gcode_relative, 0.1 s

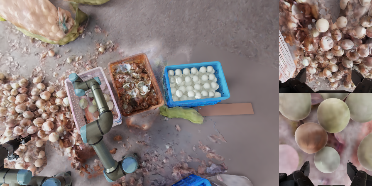R 726 -60 75, -14 -12 -98, -51 86 -3, 74. L 374 360 419, 46 -1 -89, 0 100 -1, 88. Camera 110 -401 1612, 30 -9 -95, -25 -97 1

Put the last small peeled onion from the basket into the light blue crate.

T1 G91 G1 X-1.1 Y-2.0 Z-7.1 A-0.3 B0.2 C1.2 S73.7
